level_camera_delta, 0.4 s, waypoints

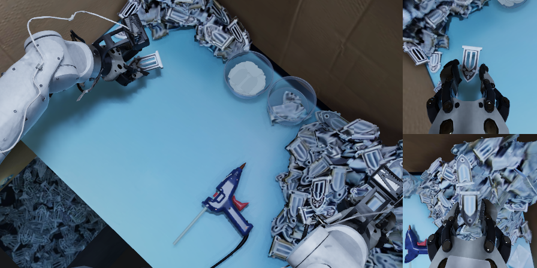R 329 867 122, 58 67 45, 68 -9 -73, 48. L -147 952 475, 56 74 36, 44 10 -89, 43. Camera 1022, 0 95 30, 100 0 0

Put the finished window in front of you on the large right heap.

R499489500501500500516 L505485485489494490457
